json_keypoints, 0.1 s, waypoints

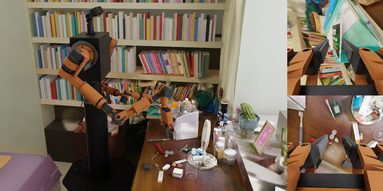R 519 -215 129, 15 8 -98, 49 -87 0, 38. L 396 364 102, 62 58 -53, -38 -37 -85, 34. Camera 525 -1773 964, -10 93 -34, 99 11 0
{"right": {"points": [500.7, -224.7, 246.9, 505.0, -189.2, 128.7, 533.3, -240.3, 128.8]}, "left": {"points": [321.8, 294.7, 165.6, 385.9, 354.4, 79.2, 406.4, 374.5, 125.5]}}

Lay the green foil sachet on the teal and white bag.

{"right": {"points": [500.2, -224.8, 246.4, 504.6, -188.6, 128.3, 533.8, -241.0, 128.5]}, "left": {"points": [303.6, 276.8, 191.9, 366.7, 336.0, 104.2, 388.2, 356.7, 151.5]}}
